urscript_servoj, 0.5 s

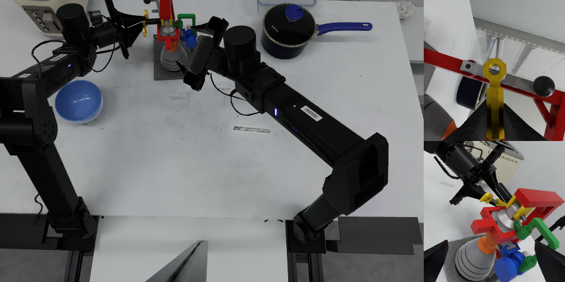R joints 33 98 77 2 -16 -38, 426 25 193, 59 74 -32, 78 -42 46, 87. L joints 1 122 82 25 55 -94, 548 157 139, 55 -82 -15, 32 4 95, 14. Camera -10 -33 769, 31 -1 -95, 1 -100 1
servoj([0.5822, 1.7175, 1.3522, 0.0432, -0.2791, -0.6596]) # right
rq_move(1) # right
servoj([0.0192, 2.1230, 1.4328, 0.4441, 0.9545, -1.6415]) # left
rq_move(215) # left

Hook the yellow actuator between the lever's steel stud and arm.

rq_move(0) # right
servoj([0.0003, 2.1342, 1.4419, 0.4990, 0.9553, -1.6435]) # left
rq_move(255) # left
